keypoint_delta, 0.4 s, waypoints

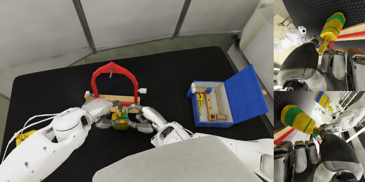R -45 672 241, -97 26 4, -7 -11 -99, 15, tips -41 -84 196, -37 -104 196, -20 -77 99, -1 -80 93, 17 -86 82. L -71 661 241, 50 87 1, 3 -3 100, 15, tips -43 85 194, -42 108 194, -21 76 101, -1 78 95, 16 83 83. Camera 780, 0 88 47, 100 0 0

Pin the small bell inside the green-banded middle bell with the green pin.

R500500499500501515498497485t497506503i498495502 L500500499501499526500501476t494489504i496511504
